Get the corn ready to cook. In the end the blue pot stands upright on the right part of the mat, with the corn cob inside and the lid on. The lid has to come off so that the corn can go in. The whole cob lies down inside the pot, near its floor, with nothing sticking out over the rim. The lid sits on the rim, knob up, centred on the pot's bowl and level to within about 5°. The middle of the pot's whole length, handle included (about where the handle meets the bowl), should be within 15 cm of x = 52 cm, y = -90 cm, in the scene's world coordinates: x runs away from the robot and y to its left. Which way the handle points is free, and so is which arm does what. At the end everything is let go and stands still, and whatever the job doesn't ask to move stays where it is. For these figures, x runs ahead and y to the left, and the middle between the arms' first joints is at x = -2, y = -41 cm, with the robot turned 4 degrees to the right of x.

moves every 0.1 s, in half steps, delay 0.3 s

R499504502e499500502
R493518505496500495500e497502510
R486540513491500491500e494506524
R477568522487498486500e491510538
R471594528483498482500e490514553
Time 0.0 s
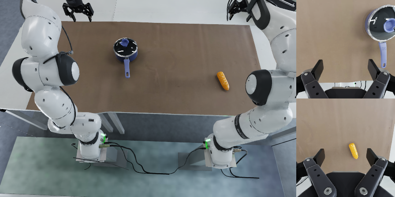C565 R623672442497600509599504487087e614631321 L409683456503600497600497495088e410634340

R466616534479498480500e491520568
R462632537478498477500e495524577
R459642539478496477500e500530584
R457648538479494480500e510536587
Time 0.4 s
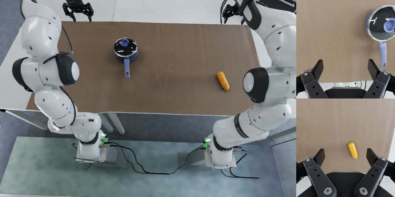C565 R618681444503600502599497490087e613632326 L409683456503600497600497495088e410634340

R453650536482492483500e522540587
R448644533484490487500e530544584
R441634530489490492500e539546580
R436618527492490498500e547548573
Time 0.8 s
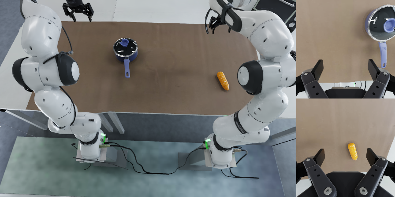C565 R610703448515598489599484495087e613637337 L409683456503600497600497495088e410634340

R429598526498490504500e556548564
R429574527504490509500e564546555
R429548530509492514500e571546545
R433524532513496518500e576544536
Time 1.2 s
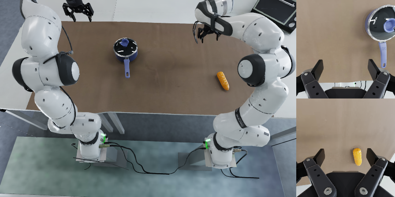C565 R599725451522596482598479504087e618644350 L409683456503600497600497495088e410634340

R439502533515498522500e578542528
R445484534519500524500e577540521
R456470535519502524500e576538516
R464462533519504524500e570534510
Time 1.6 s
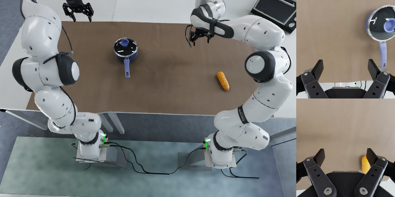C565 R590730454518597486598483508087e626649356 L409683456503600497600497495088e410634340

R472460531518506521500e562532506
R479464527515506519500e552526505
R485476519510504515500e539522503
R490488515508504511500e528518503
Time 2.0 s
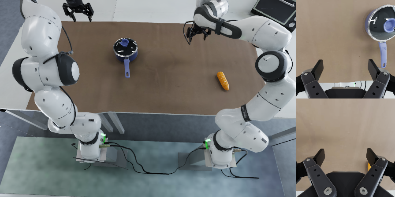C565 R583725458507600495599493507087e635654358 L409683456503600497600497495088e410634340

R492496511505502507500
R493498510504502505500
R494498508504502505500
R494498508504502505500
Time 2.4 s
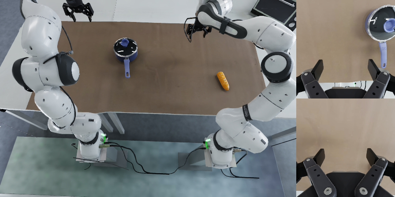C565 R582722460503600498600497506087e639655358 L409683456503600497600497495088e410634340

R495498509504502505500
R496500507504504505500
R496500507504504505500
R496500507504502505500
R496500507
R496500507
R496500507
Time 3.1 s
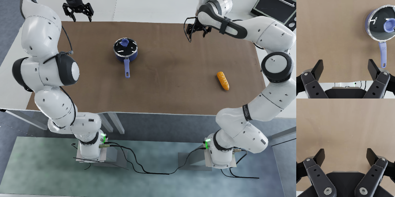C565 R582722460503600499600497506087e639655358 L409683456503600497600497495088e410634340

R497500505
R497500505
R498502504
R498504504
R496504503
R497504501
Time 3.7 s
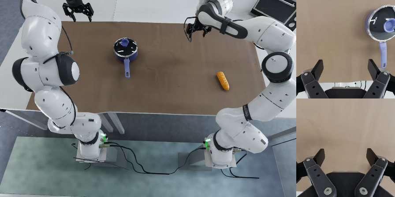C565 R582721461502600500600498506087e640656358 L409683456503600497600497495088e410634340

hold
hold
hold
hold
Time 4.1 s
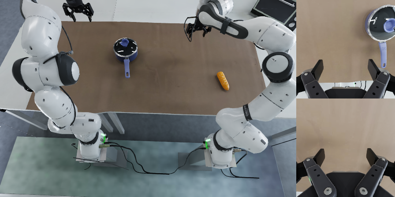C565 R582721461501600500600499506087e640656358 L409683456503600497600497495088e410634340

hold
hold
hold
hold
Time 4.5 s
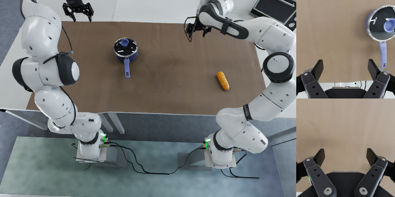C565 R582722461501600501600499505087e641657358 L409683456503600497600497495088e410634340

hold
R484498496500500500491
R466498491500500500491
R440500486502500501492
R417500481
R413500481
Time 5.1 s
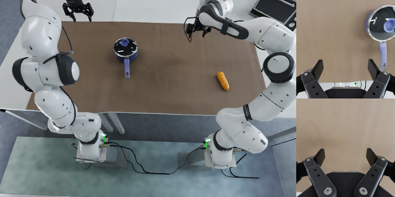C565 R580722460500600501600499505078e641657358 L409683456503600497600497495088e410634340

R408500478502498501500
R408498480
R408498480
R433498485
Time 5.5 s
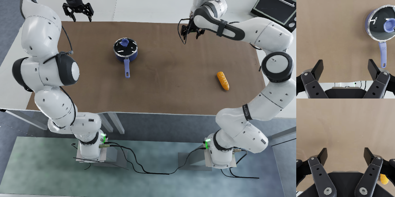C565 R568722457499600502600501506078e638656359 L409683456503600497600497495088e410634340

R431498485502498501500
R427498488
R419500486
R433502489
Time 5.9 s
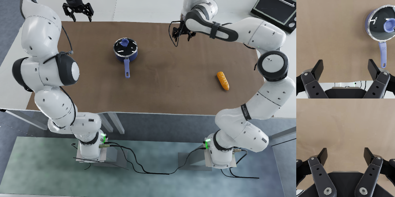C565 R556722454498600502600502507078e634656361 L409683456503600497600497495088e410634340

R429502489502500501500
R427500493
R418498492
R434498496
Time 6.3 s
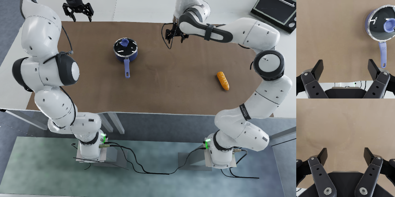C565 R545722450497600503600503508078e630656363 L409683456503600497600497495088e410634340

R428496498503500499500
R423494500
R413494497504500502500
R431494502
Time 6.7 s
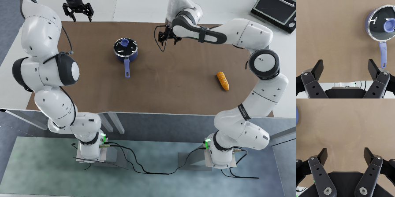C565 R534722447496600504600504508078e625657364 L409683456503600497600497495088e410634340

R428494500
R423496500502500501500
R411496497
R427496501
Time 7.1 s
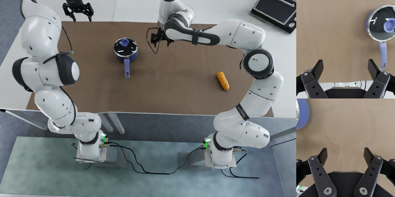C565 R523722444495600506600505509078e619657365 L409683456503600497600497495088e410634340

R423496500502500501500
R420494498
R412494496502500501500
R428494500
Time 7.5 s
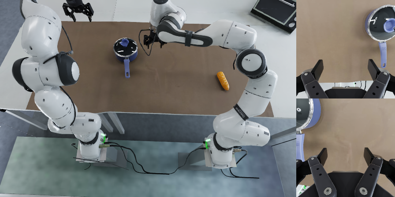C565 R510723441494600507599506510078e611659367 L409683456503600497600497495088e410634340

R424494498502500501500
R422494497
R412492494502500501500
R429492496
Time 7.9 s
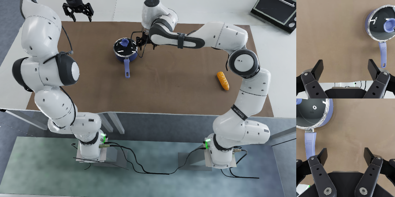C565 R500723439492599508599507510078e605661368 L409683456503600497600497495088e410634340

R427502497
R424510498501500498500
R418516497
R433512498
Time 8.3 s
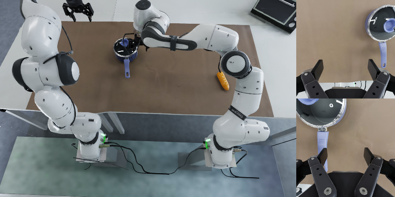C565 R487723436490599509599509511078e596665369 L409683456503600497600497495088e410634340

R443518501
R454520505
R460522506
R465520506
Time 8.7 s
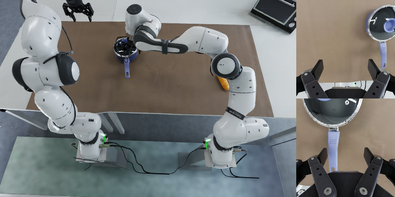C565 R478727434490599509599509512078e588669370 L409683456503600497600497495088e410634340

R469514506
R474504506
R477500508
R482496508
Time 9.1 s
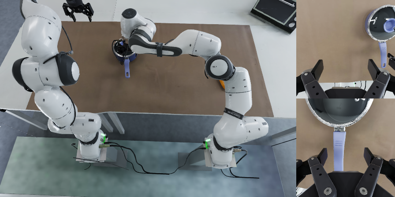C565 R471733434490599508599509512078e582674370 L409683456503600497600497495088e410634340

R484496509
R485498508
R483500507
R485496508
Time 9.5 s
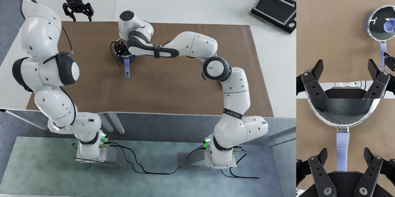C565 R469736434490599508599509512078e580676370 L409683456503600497600497495088e410634340

R487492507
R491486509
R493484510
R494482511
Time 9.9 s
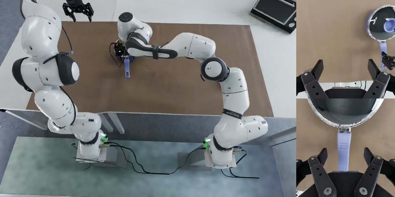C565 R468738433490599508599509511078e578677370 L409683456503600497600497495088e410634340

R494484508
R494484508
R494484508
R494484508
R494484508
R494484508
R494484508
R494486506
R500488504
R503490504
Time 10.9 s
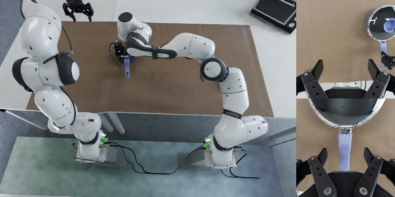C565 R467738434490599508599509511078e577678370 L409683456503600497600497495088e410634340

R507494504
R507496504
R508498502
R508498502
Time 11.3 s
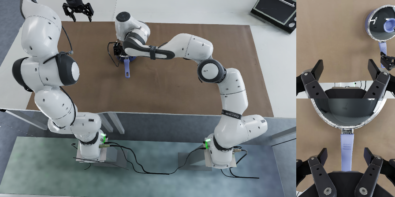C565 R466736434491599509599508510078e575678368 L409683456503600497600497495088e410634340

R506498501
R506498501
R506498501
R506498501
R506498501
R506498501
R506498501
R504498500
R504498500
R504498500
R504510502
R503524504
R500548504
R494564503
R490560502
R486558501502496505500
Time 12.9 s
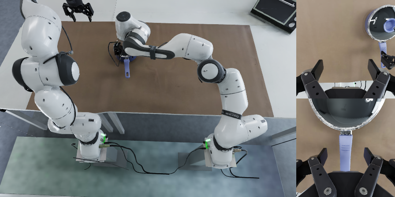C565 R467737435492599509599507510078e575678369 L409683456503600497600497495088e410634340

R486550501502496505500
R488544501
R491538500
R491532500
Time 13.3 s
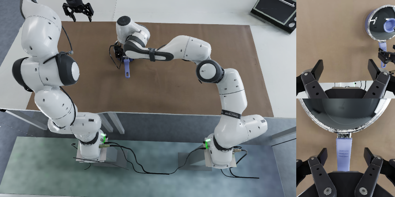C565 R467745436493599508599506510078e574681370 L409683456503600497600497495088e410634340

R492522498
R492520498
R491520500
R491524500
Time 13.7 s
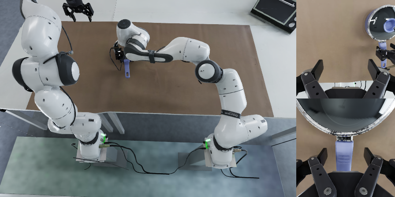C565 R466750436492599508599507511078e574683371 L409683456503600497600497495088e410634340

R491526500
R491522500
R490516497
R490512497
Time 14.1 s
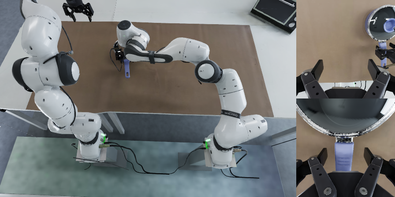C565 R466752436492599508599507511078e574684371 L409683456503600497600497495088e410634340

R490508497
R492508498
R492508498
R492508498
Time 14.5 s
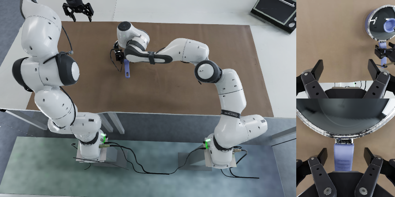C565 R466754437492599508599507511078e574685371 L409683456503600497600497495088e410634340

R492508498
R492508498
R495506497
R499504497
hold
R504500500
R504498500
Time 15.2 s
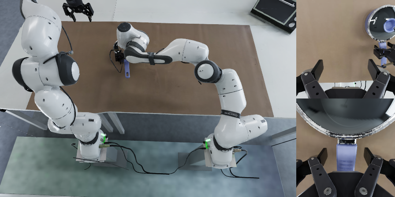C565 R465755436491599509599508512078e574685371 L409683456503600497600497495088e410634340

R504498500
R503498499
R503498499
R501496498
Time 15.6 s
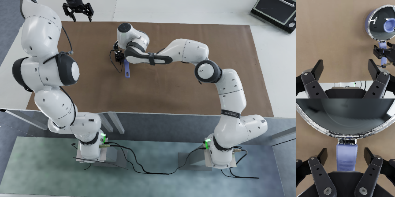C565 R465755436491599509599508513078e575685371 L409683456503600497600497495088e410634340

R500496496
R500496496
R500496496500502500460
R501494498500502500460
R501494498500502500460
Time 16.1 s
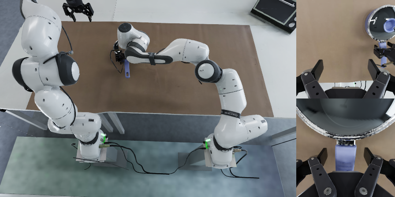C565 R465755437491599509599508513078e575685372 L409683456503600497600497495088e410634340

R501494498500502500460
R501494498500502500460
R501494498500502500461
R501494498500502500461
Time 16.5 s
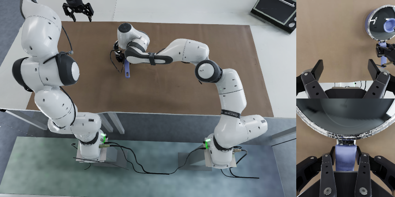C565 R465755437491599509599508513039e575685372 L409683456503600497600497495088e410634340

R501494498500502500461
R501494498
R501494498
R501494498
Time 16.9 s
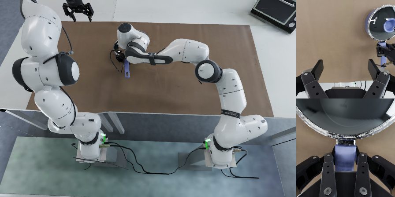C565 R465755437491599509599508513039e575685372 L409683456503600497600497495088e410634340

R501494498
R501484498
R501472498
R501466498
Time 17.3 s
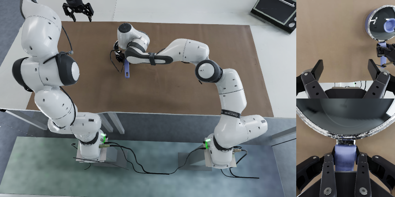C565 R465755436491599509599508512039e575685372 L409683456503600497600497495088e410634340

R501462498
R500466500
R501472503
R512478502501502498490
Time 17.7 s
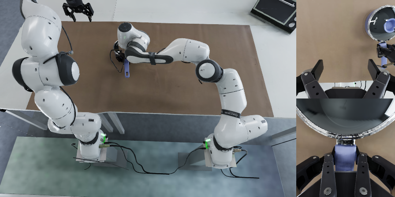C565 R465754436490599509599509511039e575685372 L409683456503600497600497495088e410634340

R524482502
R554484502501508498490
R580486502501510498490
R601490502501512498490
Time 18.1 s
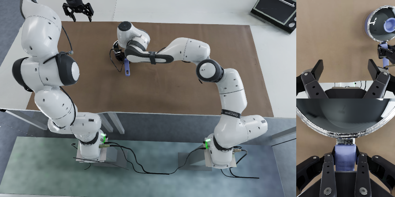C565 R465752436490599509599509511038e578683372 L409683456503600497600497495088e410634340

R611492500501514498490
R611494496500514500490
R608494492500514500490
R606494489500514500490
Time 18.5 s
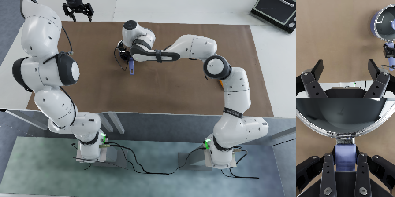C565 R475751437491599510600508506038e585679374 L409683456503600497600497495088e410634340

R604492488500514500490
R576492489500510500490
R577490491499510502490
R578490494499512502490
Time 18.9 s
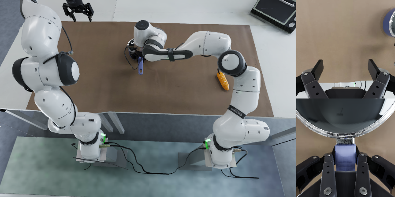C565 R491751437492599511600508499038e600671374 L409683456503600497600497495088e410634340

R588488497499514502490
R573488499499512502490
R577486500499514502490
R580486500499514502490
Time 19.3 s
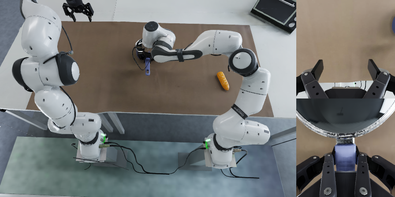C565 R503751436493599512600508494038e611666372 L409683456503600497600497495088e410634340

R588484502499516502490
R571484504499512502490
R574484506499514502490
R577484505499514502490
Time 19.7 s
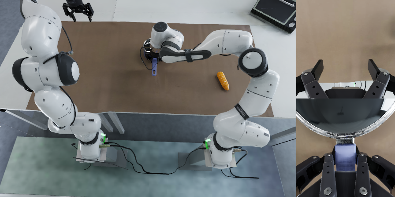C565 R515752436494599512599507488038e620662369 L409683456503600497600497495088e410634340

R586482505501516503490
R569482507501514503490
R573482507501514503490
R575480508501514503490
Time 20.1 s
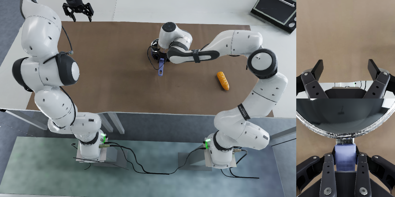C565 R527752435495599512598507482038e627658365 L409683456503600497600497495088e410634340

R584480509501516503490
R567480511501514503490
R570480513501514503490
R575478513501514503490
